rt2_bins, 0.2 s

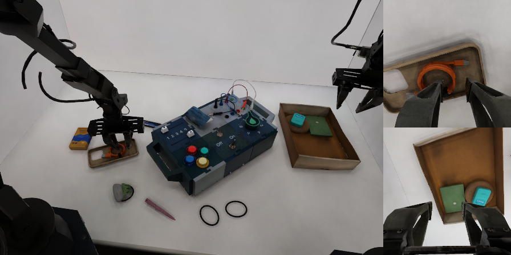R 446 -369 159, 8 -1 -100, 18 98 1, 44. L 324 262 30, 0 -1 -100, 18 -98 1, 25. Camera -95 -9 586, 68 10 -72, 14 -99 0

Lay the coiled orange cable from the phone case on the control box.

0 128 128 128 128 128 128 92 128 128 125 128 128 128 164
